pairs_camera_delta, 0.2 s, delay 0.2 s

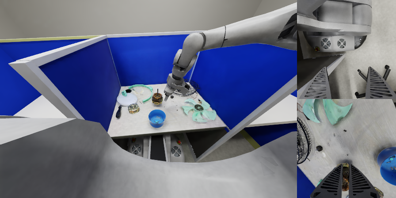R 136 -1 663, -8 51 86, -46 75 -48, 18. L -228 430 482, 4 63 77, -6 77 -63, 119. Base. Head 4 42. Camera 556, -3 -75 -66

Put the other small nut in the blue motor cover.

R: position x=+16 y=+27 z=+43 rotation rx=-9.8 ry=-0.4 rz=-5.7 grip=+1 | L: position x=+0 y=+0 z=+0 rotation rx=-0.1 ry=+0.0 rz=+0.0
